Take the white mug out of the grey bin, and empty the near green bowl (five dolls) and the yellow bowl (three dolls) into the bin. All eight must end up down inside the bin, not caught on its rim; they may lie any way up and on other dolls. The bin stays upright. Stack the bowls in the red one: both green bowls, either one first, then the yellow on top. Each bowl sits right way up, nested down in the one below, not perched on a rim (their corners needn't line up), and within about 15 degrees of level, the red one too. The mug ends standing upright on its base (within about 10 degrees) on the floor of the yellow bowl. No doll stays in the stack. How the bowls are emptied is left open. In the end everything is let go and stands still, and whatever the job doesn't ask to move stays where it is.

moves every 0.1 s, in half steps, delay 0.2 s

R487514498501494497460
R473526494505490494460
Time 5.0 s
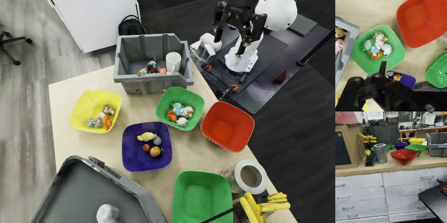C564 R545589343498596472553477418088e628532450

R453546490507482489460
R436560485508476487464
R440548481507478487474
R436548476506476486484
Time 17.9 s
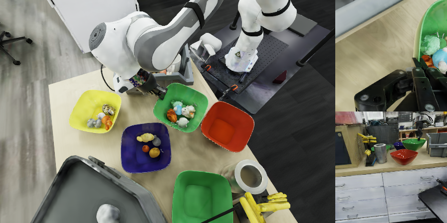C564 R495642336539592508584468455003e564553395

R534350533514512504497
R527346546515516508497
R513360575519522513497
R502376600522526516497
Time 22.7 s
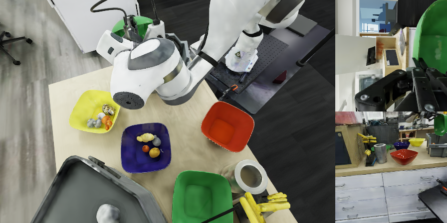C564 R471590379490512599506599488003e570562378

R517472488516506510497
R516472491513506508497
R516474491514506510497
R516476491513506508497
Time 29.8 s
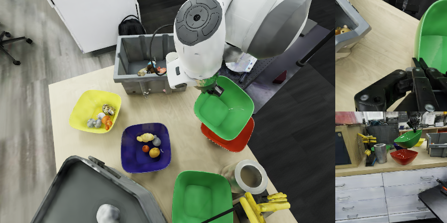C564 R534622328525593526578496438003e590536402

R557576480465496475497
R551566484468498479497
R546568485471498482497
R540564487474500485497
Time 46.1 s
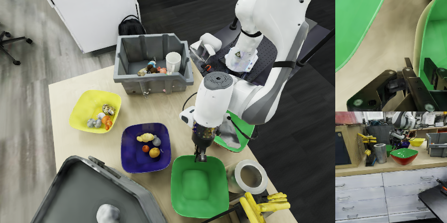C564 R529661276498593464495464407020e588546385

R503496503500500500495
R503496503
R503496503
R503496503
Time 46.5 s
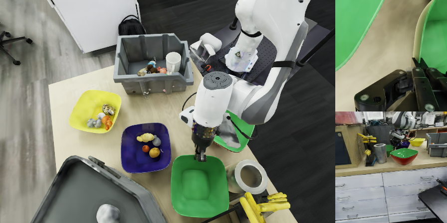C564 R529661276498593464496464407004e588546385

R503496503
R503496503
R503498503
R503498503
R503498503
R503498503
R503498503
R503498503
R504494511
R502492520
R502484533
R500476546
R497454558
R493434565
R487406571
R484386576
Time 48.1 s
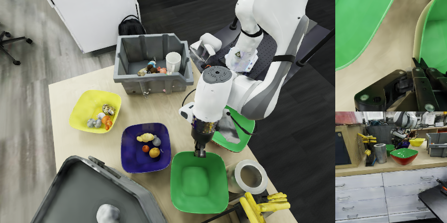C564 R529658280498593464495464407004e589543389

R483372579504496499497
R481364579506494498497
R486378580506488498497
R491396576506480500497
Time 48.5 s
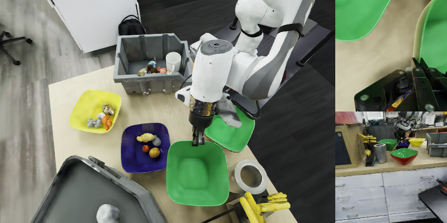C564 R525643287498592462495462408004e591537398

R498426574506470500497
R505448570506462500497
R510470564506454500497
R515480560504448501497
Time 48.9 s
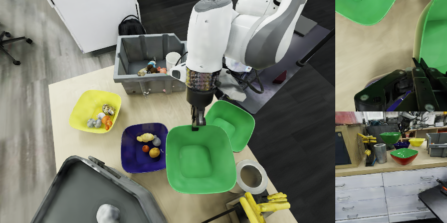C564 R524627295502592461504461408004e594533409

R519482553502446499497
R521482546501444497497
R522480541501444497497
R520478538501444497497
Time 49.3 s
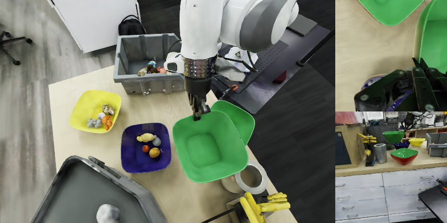C564 R525624303510593465528463411004e595532413

R525488538501446496497
R530500541499448496497
R538522547499450496497
R546540553501452497497
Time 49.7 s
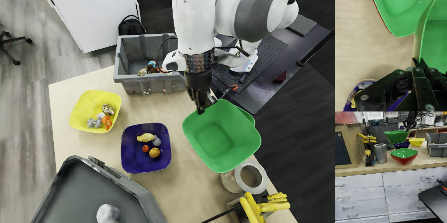C564 R529622308520593469552463423004e595531415

R540540548501466497497
R543550549501472497497
R545556551501474496497
R548560552499476496497
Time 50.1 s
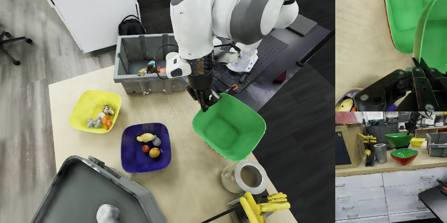C564 R534628313527593474567463436004e595531415

R546568546499478498497
R537568538500482500497
R531564530498486501497
R521542519498492501497
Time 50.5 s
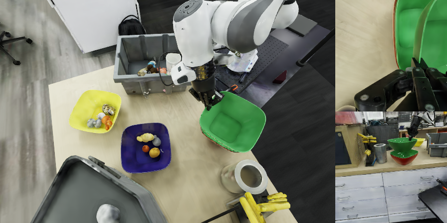C564 R540637319531592478574462445004e595531415

R512538511
R504534507
R503536503500498500497
R501536502
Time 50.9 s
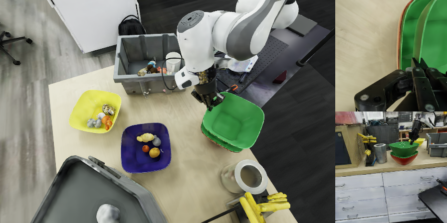C564 R544644322533592479577461449004e595531415

R500530500
R497528499
R497526499
R497526499
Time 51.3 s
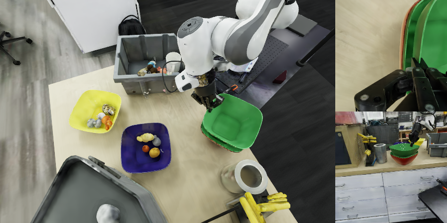C564 R544648323533592479578461450004e595531414

R496526499
R496520499
R496516499
R497510499
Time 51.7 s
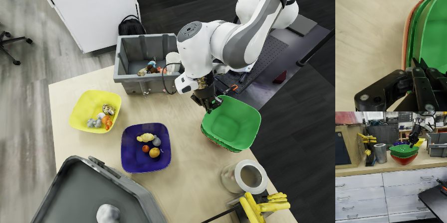C564 R544651322533592479578461450004e594532412

R497506499
R497506499
R497506499
R498506501
R498506501
R498506501
R498506501
R498506501
R498506501
R498504501
hold
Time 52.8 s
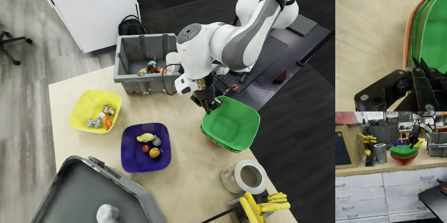C564 R544652322533592479578461450003e593532412

hold
hold
hold
R500498500500500500535
R500498500500500500535
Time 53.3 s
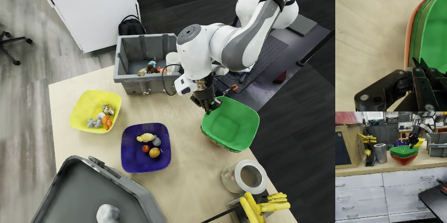C564 R544653322533592479578461450003e593532411

R500498500500500500532
R500498500500500500522
R498498501500500500513
hold
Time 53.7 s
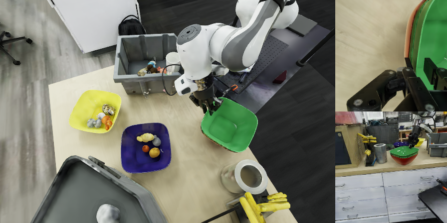C564 R544653322533592479577461450030e593532411

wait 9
R496490501
R490480503
R473472507502498506500
R459466509504496507500
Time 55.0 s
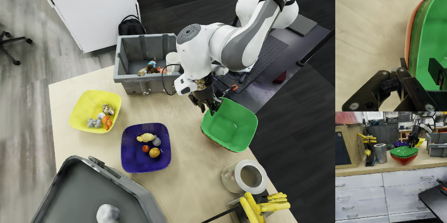C564 R543652322532592479577461450038e593532412

R437468514509492514500
R419474515512488517500
R427484515513490515500
R420494511516490516500
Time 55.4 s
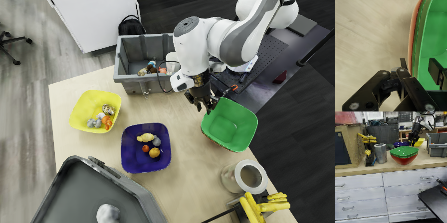C564 R537647322528593478580465451038e593532412

R410506508517488520500
R401512506519488521500
R392514503520488523500
R387514502519488526500
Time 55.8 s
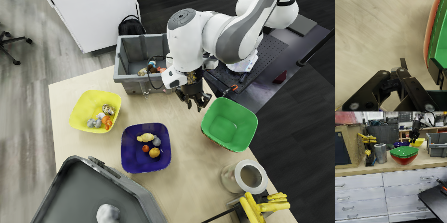C564 R528644322521596482584473454038e592533411

R385514501519486527500
R382514500517486528500
R381512496518486530500
R379512496518486530500
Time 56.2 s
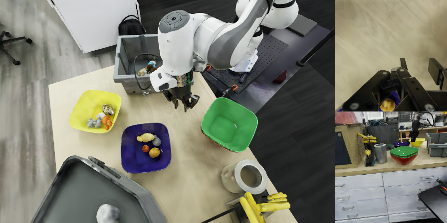C564 R513644323509599490590488458038e588535406

R379512494518486530500
R379512494516486531500
R379512494515484529500
R379512494515486529500
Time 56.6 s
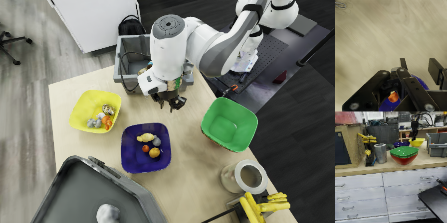C564 R498644322496600497593503463038e584539400

R377512495515486527500
R377512495514488525500
R376512493514488523500
R376512493513490521500
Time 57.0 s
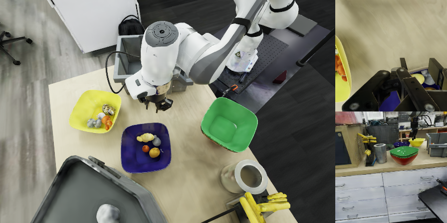C564 R483644322483599501594517470038e580543395

R380512492513490521500
R408512494509492516500
R416512493509494514500
R425512495507494510500
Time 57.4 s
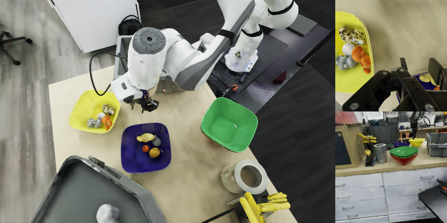C564 R468644322474596504593526474038e575548391

R425508496507494510500
R430510497507496510500
R443510499507496508500
R451512499506496506500
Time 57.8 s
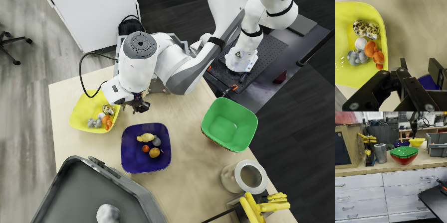C564 R460644321470595505592530477038e572552388

R456512499506496506500
R458510501506498506500
R459510503506498506500
R461510504508498506500
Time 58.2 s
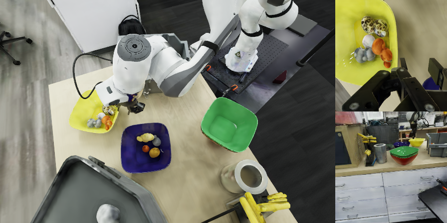C564 R455645320468594505592533478038e569555386

R461510504508498504500
R468510504508498504500
R473512507507498502500
R479512507507500502500
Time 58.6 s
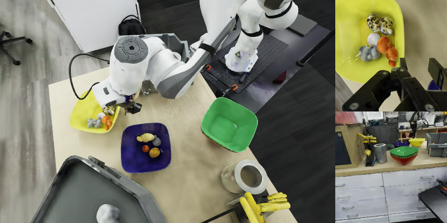C564 R452644320466594505591535479038e568557385

R483510507
R486510509
R486510509
R487510511
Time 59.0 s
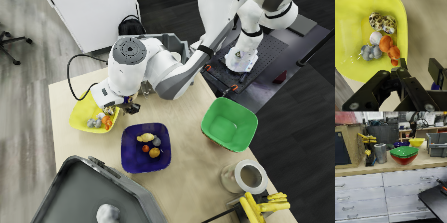C564 R451645319465594506591535479038e567558385

R487510511
R487510511
R487510511
R487510511
R488510508
R492508502
R497504497
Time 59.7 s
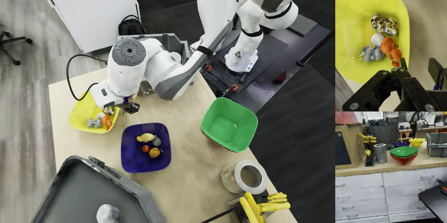C564 R450645320465593507591536480038e567558385

R501500496
R503498495
R503498497
R504498499
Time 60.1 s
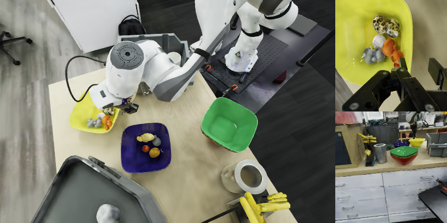C564 R449646321465593509591536481038e566560384

R504498499
R504498499
R504498499
R504498499
R504498499
R504498501
R504498501
R504498501
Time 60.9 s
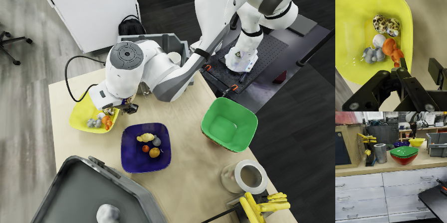C564 R448646320465593508591536481038e566560384

R504498501
R499512504
R494528508498498501500
R487546511
R481558512
R482552508
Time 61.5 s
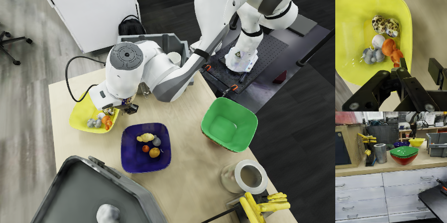C564 R448647321465593509591536480038e565560384

R482548504
R485538500
R487532498
R488526495
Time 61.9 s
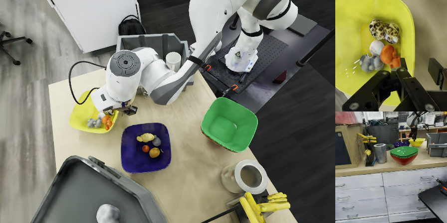C564 R446655323465593509591536480038e563563384

R488518495
R488518495
R487518493
R486520494
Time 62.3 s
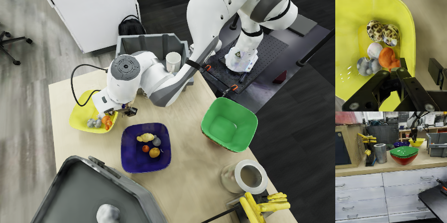C564 R445658323465593509591536480038e562565383

R486520494
R487514492
R487510492496494501500
R489504491496494501500
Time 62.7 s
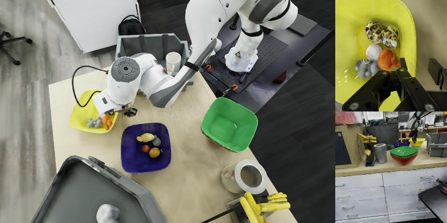C564 R445660324466593509591536480038e561566383

R491502490496494501500
R491502492
R491502492
R493504492
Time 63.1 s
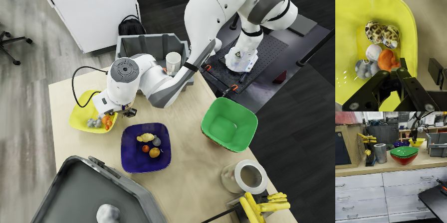C564 R444661324466593509591536480038e561566383

R493504492
R493504492
R491504492
R492502494
R494502494
R494502494
R494502494
R496502493
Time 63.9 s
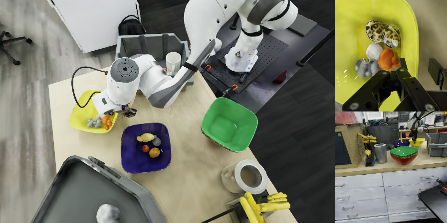C564 R444661323465593509591536480038e560566383

R496502493
R496502493
R496502493
R496502493
R496504495
R497504497
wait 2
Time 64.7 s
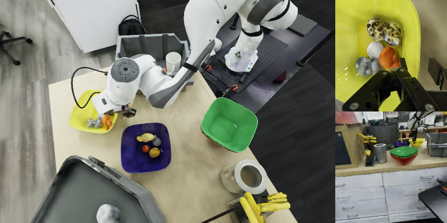C564 R443661323464593508591536482038e560567383

hold
hold
hold
hold
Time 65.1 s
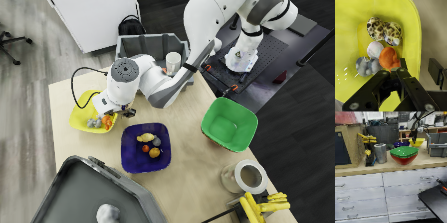C564 R443662323465593507591536482038e560567383

hold
hold
R500500500500502500462
R500500500500502500462
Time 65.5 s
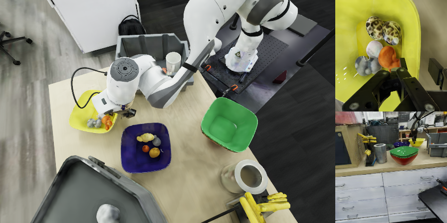C564 R443662323465593507592536482038e560567383

R501500502501502502466
R501500502503500501476
R501498502503500501486
hold
